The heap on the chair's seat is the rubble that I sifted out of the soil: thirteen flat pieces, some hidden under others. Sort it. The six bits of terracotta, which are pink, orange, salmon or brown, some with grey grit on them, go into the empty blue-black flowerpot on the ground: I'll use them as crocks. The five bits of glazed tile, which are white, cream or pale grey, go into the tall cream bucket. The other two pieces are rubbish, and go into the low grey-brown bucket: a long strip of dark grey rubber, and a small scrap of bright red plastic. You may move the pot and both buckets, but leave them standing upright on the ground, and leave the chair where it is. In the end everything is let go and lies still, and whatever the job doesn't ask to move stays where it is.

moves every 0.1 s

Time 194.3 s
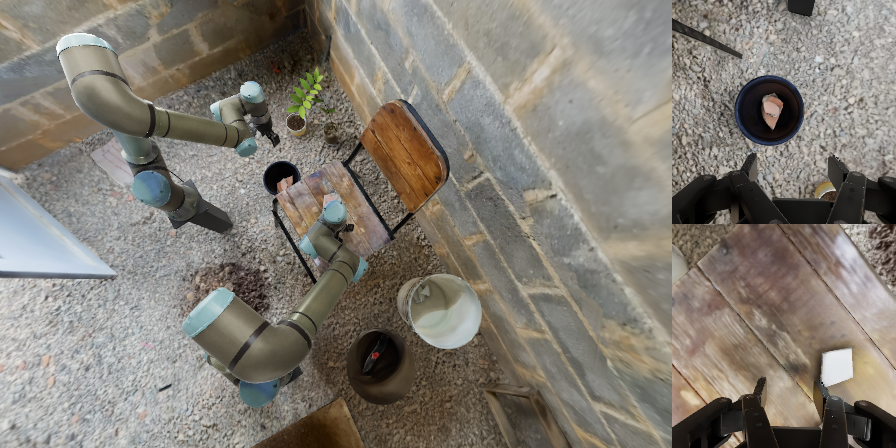C579 R498795301501600501401501517051 L423803405497600493428503569073

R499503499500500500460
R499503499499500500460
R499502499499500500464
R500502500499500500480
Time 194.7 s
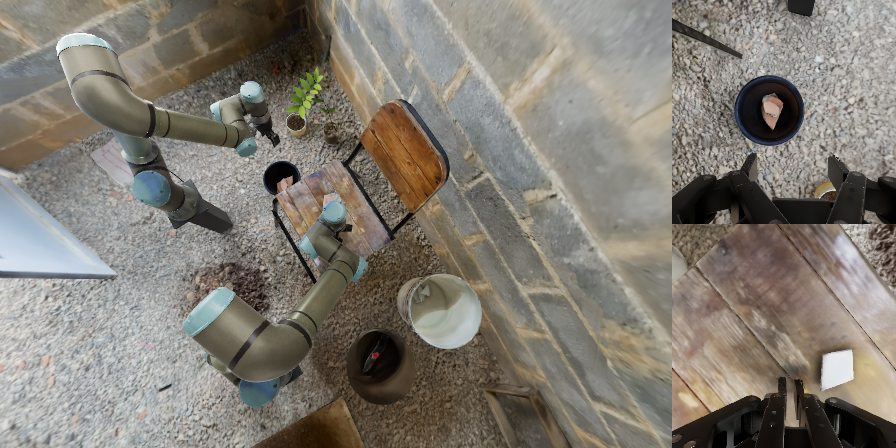C579 R498795301501600500401501517005 L423803405497600493428503569073

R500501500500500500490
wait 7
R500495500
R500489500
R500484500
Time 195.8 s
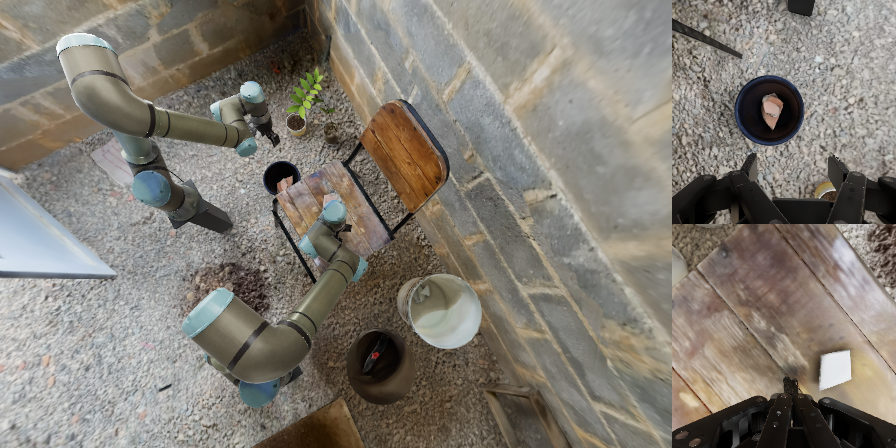C579 R498794300500600500401500517000 L423803405497600493428503569073

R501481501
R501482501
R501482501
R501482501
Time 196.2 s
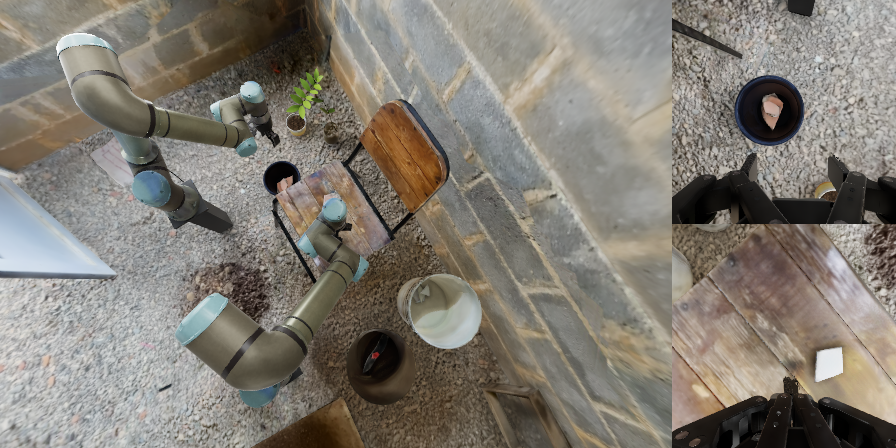C579 R498788300500600500401500517000 L423803405497600493428503569073

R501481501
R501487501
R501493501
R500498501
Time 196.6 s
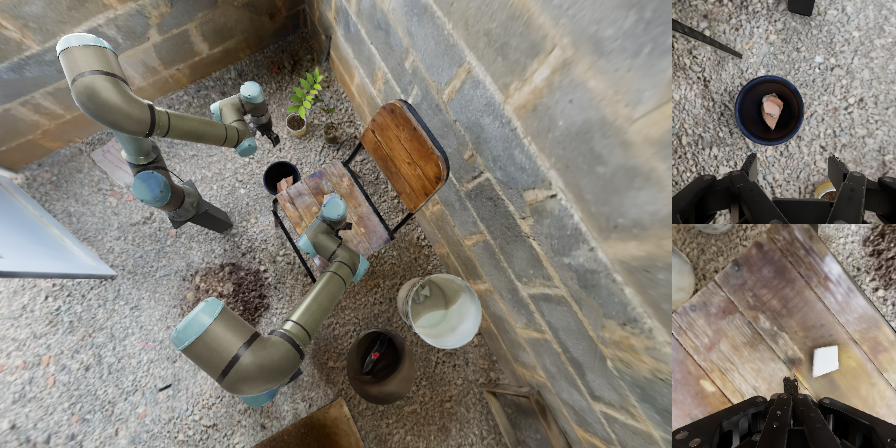C579 R498785300500600500401500517000 L423803405497600493428503569073

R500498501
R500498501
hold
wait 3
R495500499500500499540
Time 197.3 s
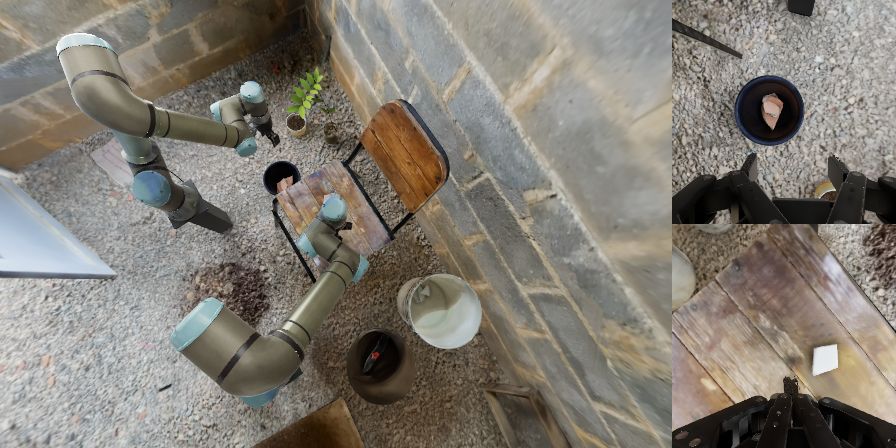C579 R498784301501600500401501517000 L423803405497600493428503569073

R491500497500500497540
R491500497500500497540
R492500497499500497536
R492501497499500498524
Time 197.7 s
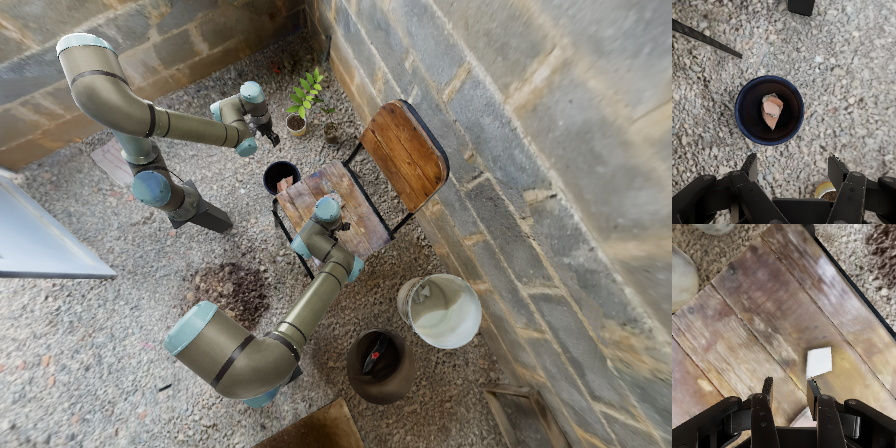C579 R495784300504600500402504517043 L423803405497600493428503569073

R491501497499500497511
R492501497
R492500498499500497500
R492501497
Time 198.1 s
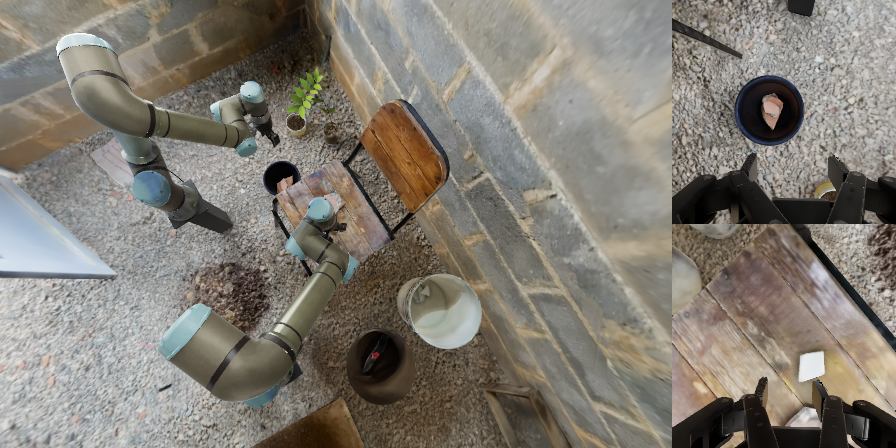C579 R492784299508600499402508517048 L423803405497600493428503569073

R493501498500500498500
R494501498500500498500
R494500498
R495501498
